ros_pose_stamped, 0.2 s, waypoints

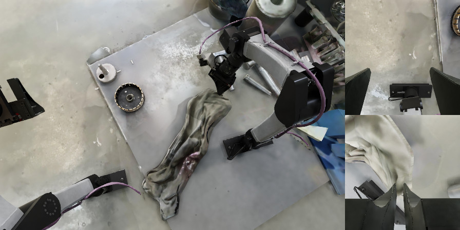R 240 -259 91, -22 42 -88, 60 -65 -46, 9. L 281 378 308, 45 0 -89, 1 -100 0, 87. Camera 73 -3 784, 18 -5 -98, -27 -96 0
right_pose: {position: {x: 0.2403, y: -0.2585, z: 0.0906}, orientation: {x: -0.908, y: -0.340, z: 0.028, w: 0.244}}
right_gripper: {position: 0.0090}
left_pose: {position: {x: 0.2807, y: 0.3779, z: 0.3085}, orientation: {x: 0.973, y: 0.007, z: 0.232, w: 0.000}}
left_gripper: {position: 0.0870}

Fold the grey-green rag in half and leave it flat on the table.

right_pose: {position: {x: 0.2477, y: -0.2579, z: 0.1053}, orientation: {x: -0.912, y: -0.337, z: 0.007, w: 0.236}}
right_gripper: {position: 0.0000}
